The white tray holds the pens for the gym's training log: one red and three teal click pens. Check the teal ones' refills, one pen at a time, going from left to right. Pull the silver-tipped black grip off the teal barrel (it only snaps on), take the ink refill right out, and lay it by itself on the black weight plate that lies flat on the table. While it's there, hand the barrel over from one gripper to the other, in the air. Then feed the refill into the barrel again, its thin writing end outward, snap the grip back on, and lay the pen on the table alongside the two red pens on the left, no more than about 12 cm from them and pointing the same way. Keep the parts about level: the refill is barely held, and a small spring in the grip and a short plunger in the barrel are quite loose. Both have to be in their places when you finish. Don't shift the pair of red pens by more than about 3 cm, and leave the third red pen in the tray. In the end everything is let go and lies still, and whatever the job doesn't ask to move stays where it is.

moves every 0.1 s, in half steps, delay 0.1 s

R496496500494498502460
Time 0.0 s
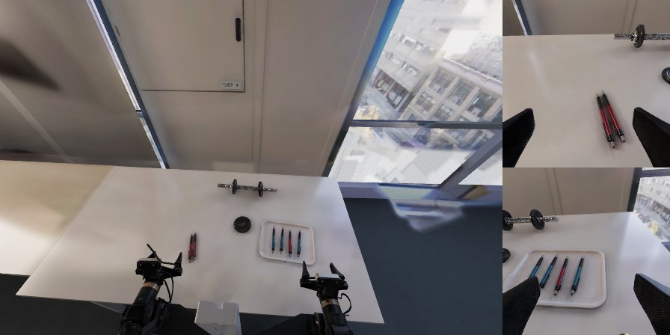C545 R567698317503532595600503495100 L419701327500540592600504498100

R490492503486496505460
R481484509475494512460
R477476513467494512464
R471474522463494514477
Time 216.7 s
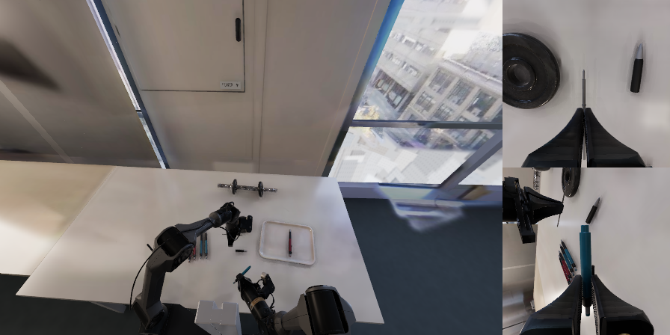C545 R491718311453548574534587465009 L482726360500600508492508401002

L557478571518514499499
L544480555514512499499
L539482550512510499499
L535484546512510501499
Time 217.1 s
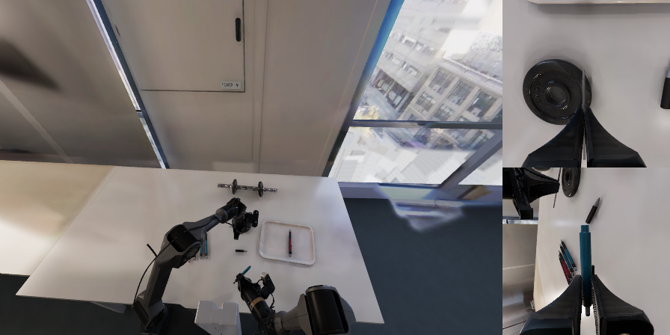C545 R491718311453548574534587465009 L489725368501599514487514402002

L535486544512508499499
L530486538512508499499
L528484532510508499499
L524484529508506499499
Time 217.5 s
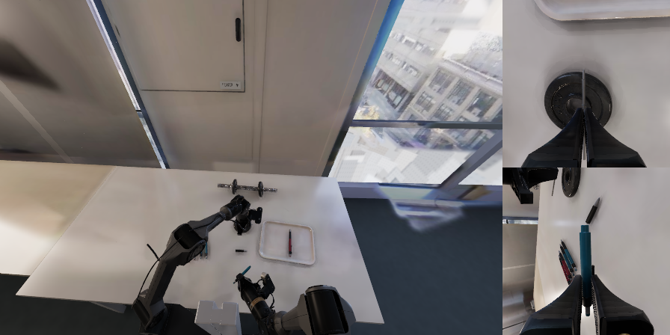C545 R491718311453548574534587465009 L494725374502598517483518403002

L520484527508506499499
L517486523508504499499
L513494517508504499499
L511500513506502500499
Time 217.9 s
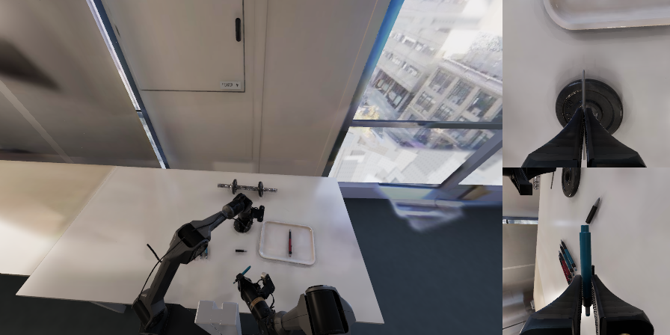C545 R491718311453548574534587465009 L495725376503598518482519403002

L509502509506502500499
L507498510506502500499
L509492509506502500499
L509490511506502500499
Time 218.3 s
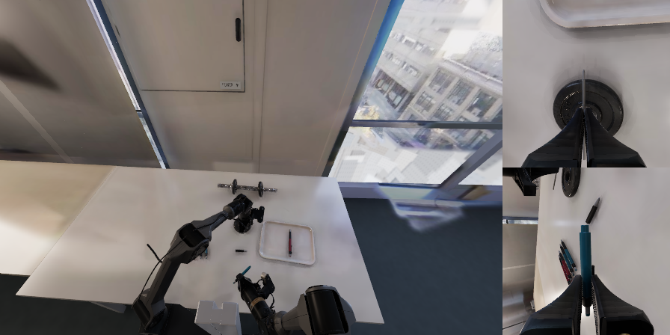C545 R491718311453548574534587465009 L495726376502598518481518403002

L509490511506502500499
L509490511508502499499
L509488509506502500499
L506490508
L506492506
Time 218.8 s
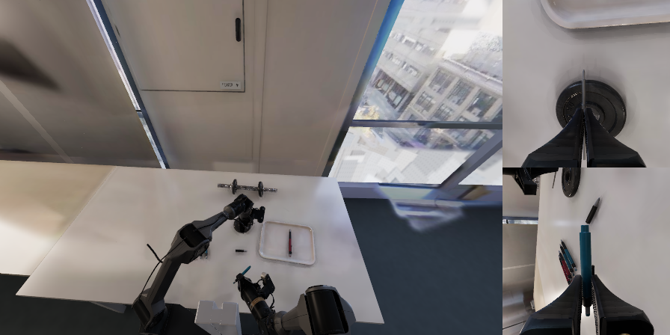C545 R491718311453548574534587465009 L496725377502598520480520404002

hold
hold
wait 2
L508512496494500500499
L516520493490500501499
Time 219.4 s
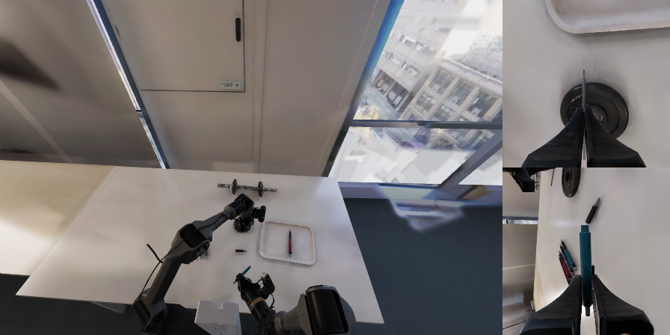C545 R491718311453548574534587465009 L497725378502598521479521404002

L515522491488500503499
L509524487490500503499
L507522486492500501499
L505520488
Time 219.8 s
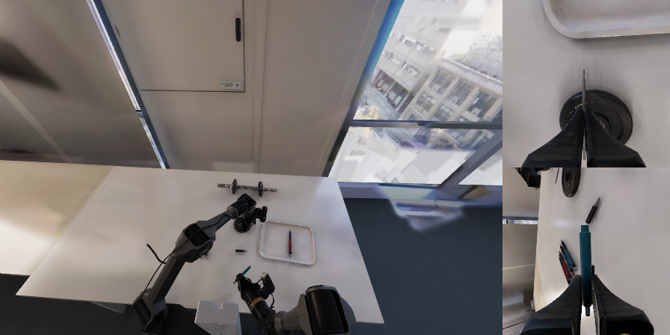C545 R491718311453548574534587465009 L498728378500598518479517404002

L505518492
L505520492
L504522494
L504520494
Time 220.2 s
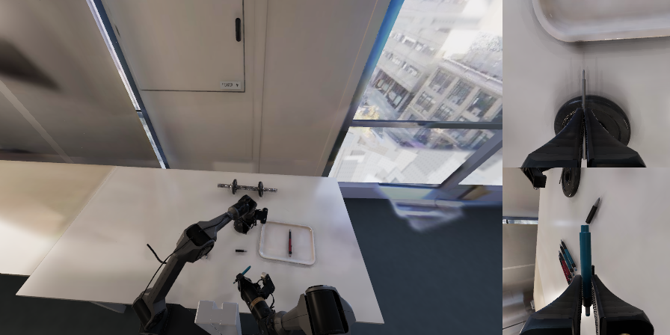C545 R491718311453548574534587465009 L499731377500599517479517404002

L504518494
L501512492
L501508492
L501506492498498498514
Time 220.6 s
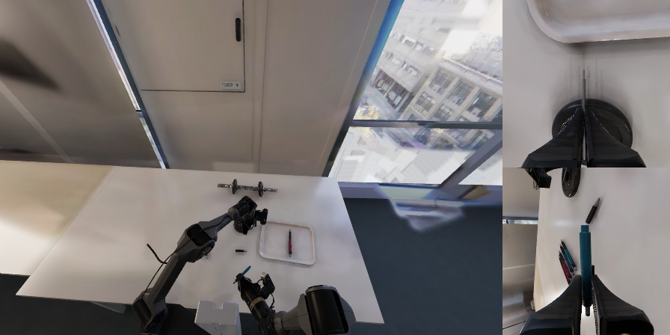C545 R491718311453548574534587465009 L499732377500599517479516404002

L504506494498498498513
L504504494498498498509
L502504494
L500504494
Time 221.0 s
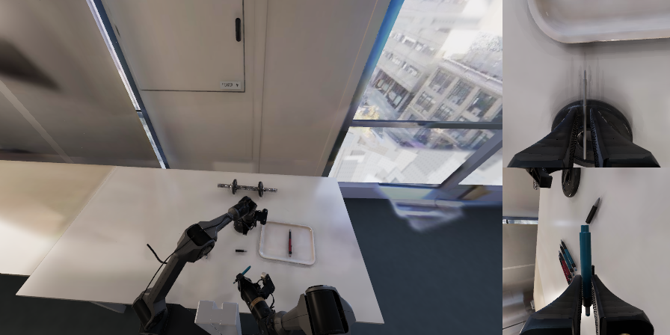C545 R491718311453548574534587465009 L499732377501599517479517404013

L500504494
L500504496
L498502496
L498502498
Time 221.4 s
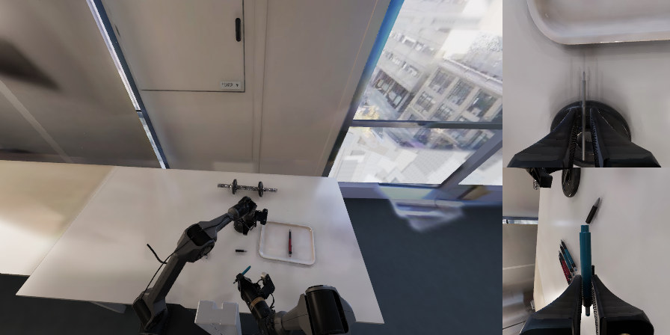C545 R491718311453548574534587465009 L499732377501599516480516403013

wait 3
L498496498
L498492498
L498480500
L500468500
L499458482494490494514
L500450468489480487514
L499446452487472481507
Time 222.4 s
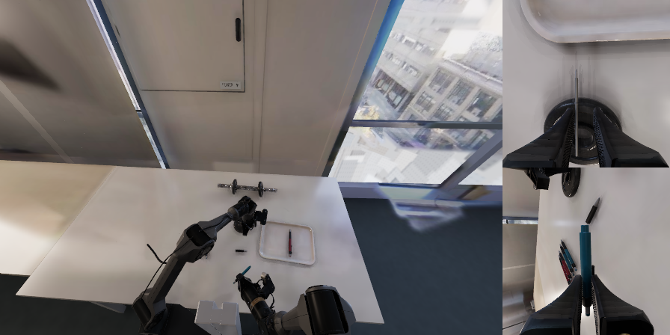C545 R491718311453548574534587465009 L499730373502599512484512402026

L492450440483466479500
L490454433481464481500
L489456429481462479500
L495464458491474485500
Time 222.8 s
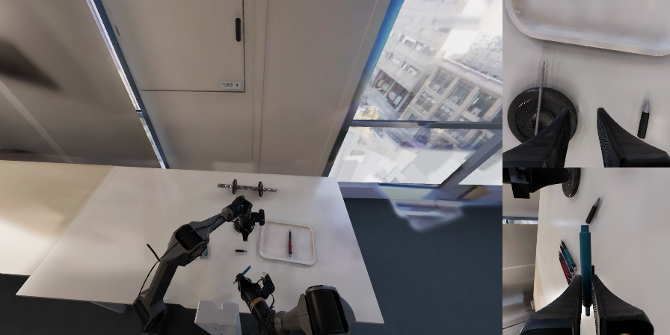C545 R491718311453548574534587465009 L497725362507600501502501400027

L497464458491474485500
L497464450489472483500
L498468462493476484500
L499466456491474485500
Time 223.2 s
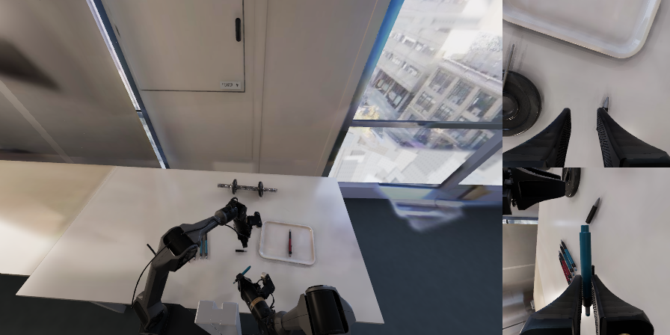C545 R491718311453548574534587465009 L496721351514599493517491402027

L497464448489472483500
L499468460491476485500
L501466454491474485500
L499466446489472483500
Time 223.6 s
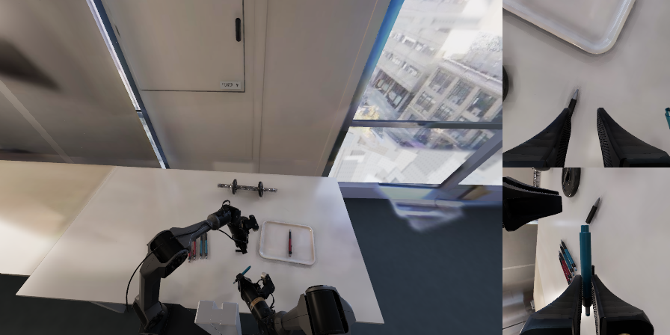C545 R491718311453548574534587465009 L494717341522597488531481407027

L499470460493478486500
L501470454491474485500
L503468448489470483500
L503472460491478485500
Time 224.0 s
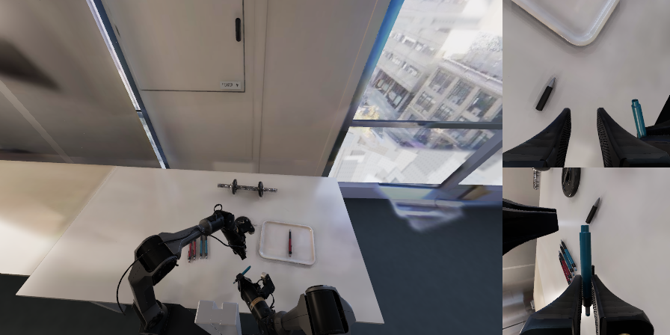C545 R491718311453548574534587465009 L493714331530594484544471415027

L506474462491476485500
L506476464491476485500
L504478466491476487500
L506480470491476487500
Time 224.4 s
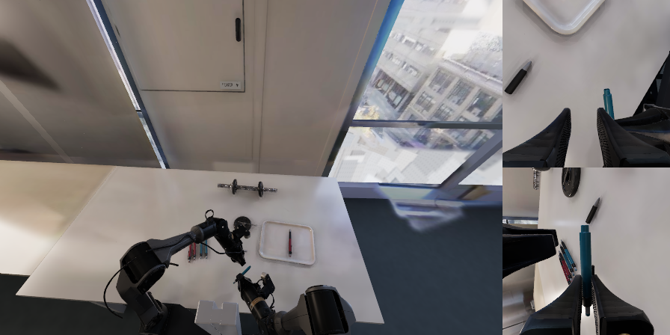C545 R491718311453548574534587465009 L492712322538590481553462424027

L508482475491478487500
L509484481493478488500
L509486487495482488500
L508486496499488492500
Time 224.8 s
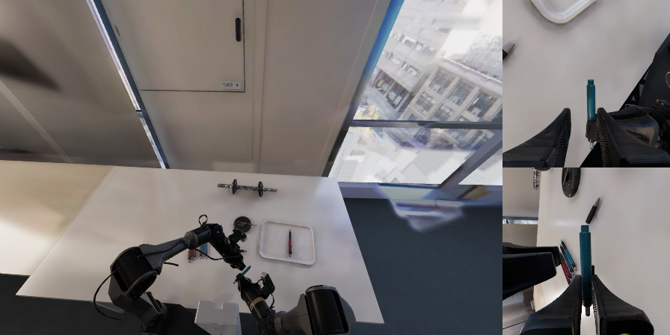C545 R491718311453548574534587465009 L492711317544587480560454435027

L510492501502494494500
L512498505504498496500
L514502507506500496500
L514506507506500496500
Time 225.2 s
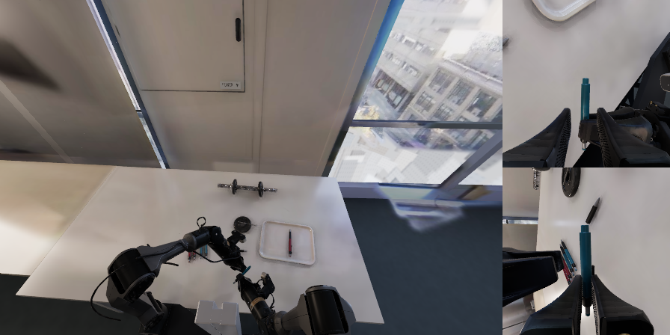C545 R491718311453548574534587465009 L493711316546586480561453437027

L510506507
L508502507
L506498508
L504498508
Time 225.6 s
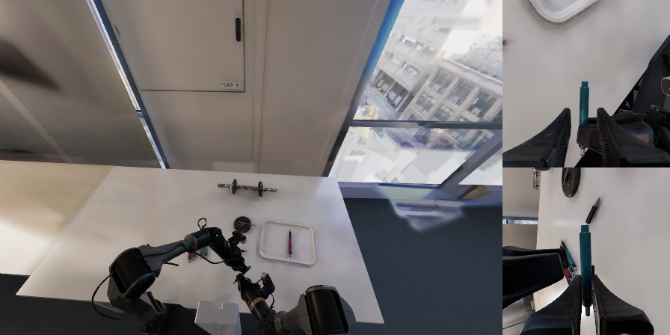C545 R491718311453548574534587465009 L494712316547586481561452437027

L504498508
L504498508
L504498508
L502498506
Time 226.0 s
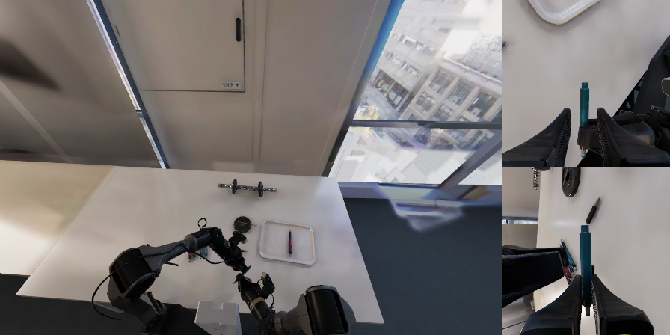C545 R491718311453548574534587465009 L495712316547586481561453436027

L502496504
L502496504
L502496504
L502496504
hold
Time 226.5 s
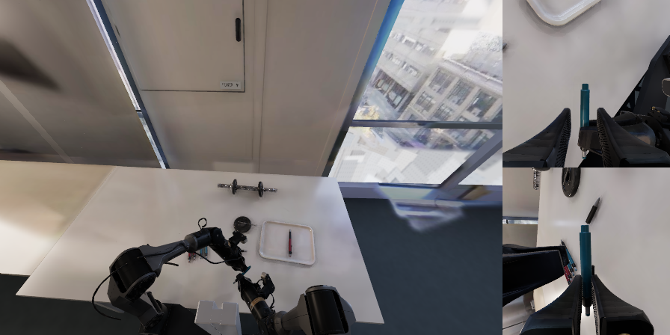C545 R491718311453548574534587465009 L495712317548586482560453436027

hold
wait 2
L506508498500502502500
L510518495
L510516495
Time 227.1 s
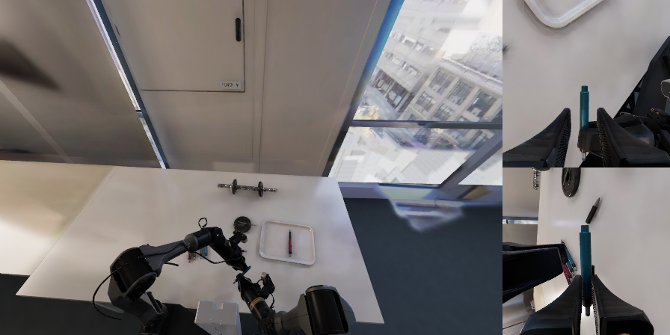C545 R491718311453548574534587465009 L496713317547586482560453435027

L508516496
L508516496
L510516495
L506514494
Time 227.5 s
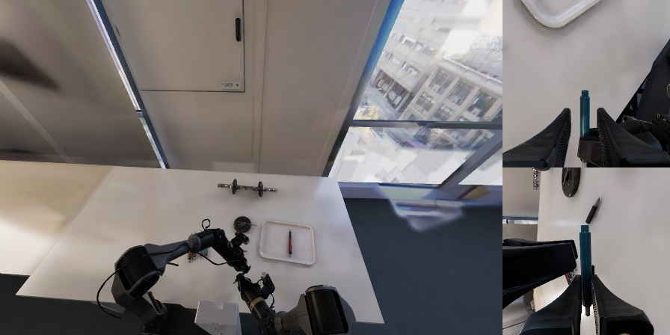C545 R491718311453548574534587465009 L497715317547586482560454435027

L506514494
L506516494
L503516492
L502514494
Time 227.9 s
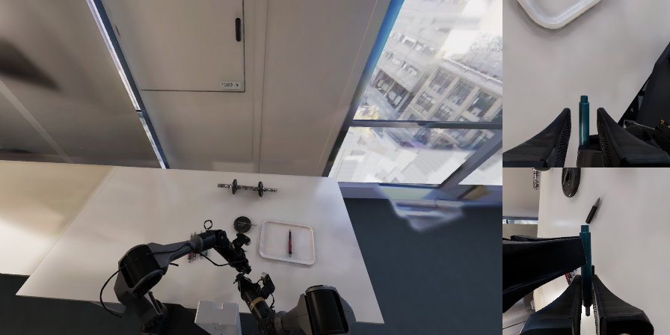C545 R491718311453548574534587465009 L499717317547586482560454435027

L500510494498500502485
L498510492498502502485
L498508492498500502492
L498506494
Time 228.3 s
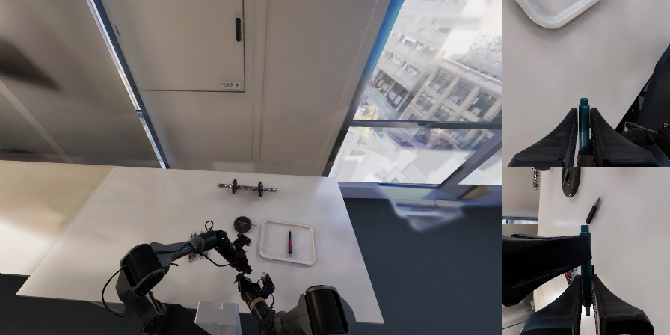C545 R491718311453548574534587465009 L499717316547586482560454435013

L496504494
L496504494
L496504496498500502487
L498504496498500500487
L498502496498500500492
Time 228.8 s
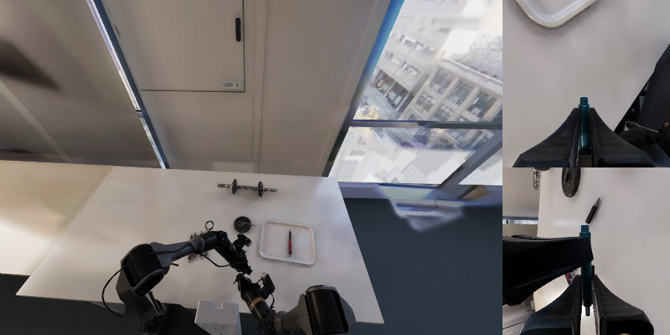C545 R491718311453548574534587465009 L499718316547586482560454434009

L498502498498500500492
L498502498498500500492
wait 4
R500498502500500502518
R500498502500500502518
R500498502500500500513
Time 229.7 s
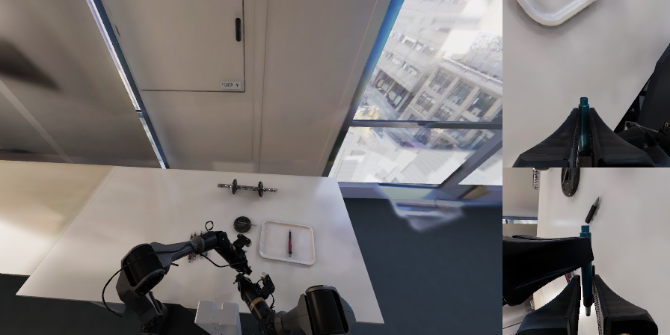C545 R491718311453548574534587465024 L498718316547586481560453435009

hold
hold
hold
hold
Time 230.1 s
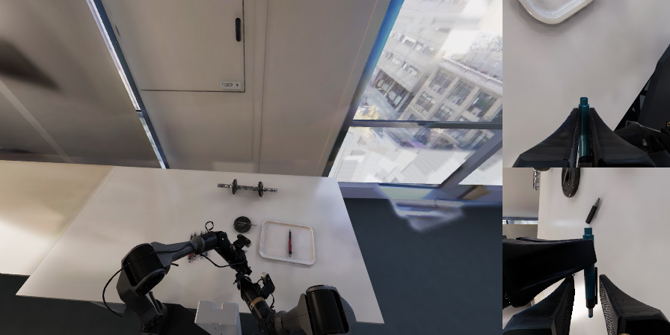C545 R491717311453548574534587465026 L498718316547586481560453435009

R502498494
R505494490
R513488477
R520486471
R525484480501490490500 L490500507506510506492
